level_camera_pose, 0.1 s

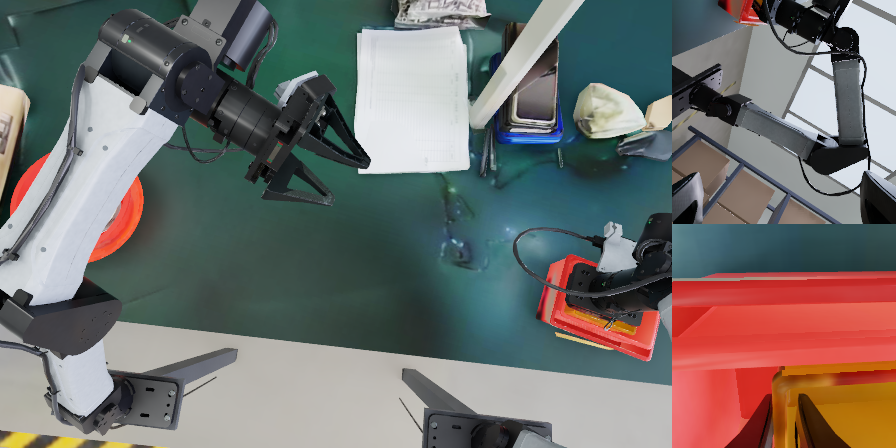R 406 697 27, 7 100 -3, 93 -7 -36, 12. L 4 430 147, 84 33 -43, 47 -85 25, 77. Camera 750, 0 98 22, 100 0 0
R601674257507600497593493464012 L501608287584533457547415525077

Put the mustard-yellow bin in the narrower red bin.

R602671258506600497593493464012 L501608287584533457547415525078
